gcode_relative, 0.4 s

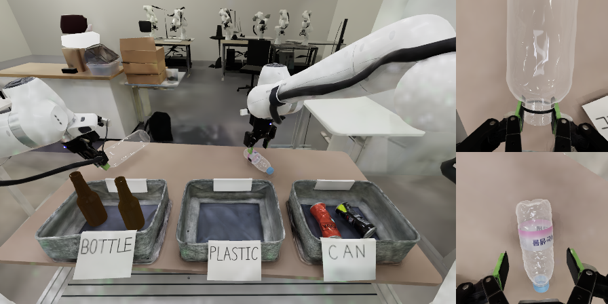R 614 -133 77, 7 4 -100, 52 -85 0, 78. L 495 459 72, 27 -15 -95, -42 -91 3, 36. Camera -101 14 560, 82 -3 -57, -1 -100 3

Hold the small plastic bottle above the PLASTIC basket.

T1 G91 G1 X3.5 Y2.2 Z-46.3
T2 G91 G1 X-32.6 Y-82.1 Z67.7 A-11.0 B11.1 C10.4 S0.6
